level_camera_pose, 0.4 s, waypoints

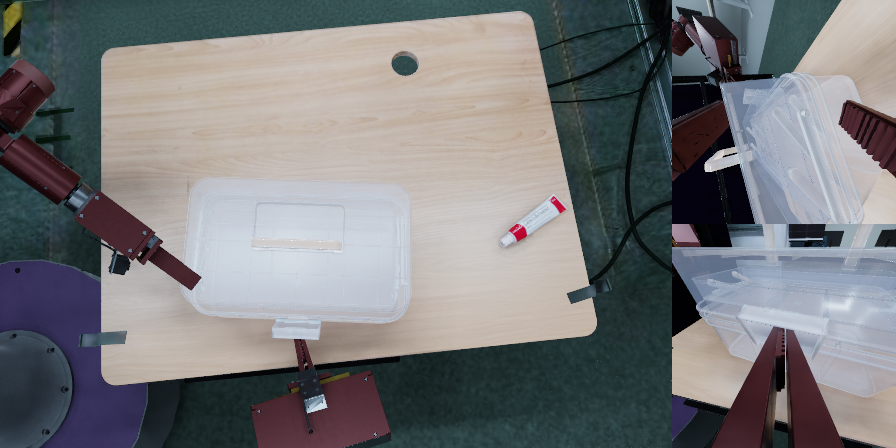R -50 819 46, -26 32 91, 96 0 28, 0. L -216 802 139, 69 53 -49, -43 85 31, 92. Camera 946, 0 97 25, 100 0 0
R487705262474532591596500528000 L446700285569553451457585531092

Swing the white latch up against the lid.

R488704263474533591596500528000 L446701285568554451456584531092
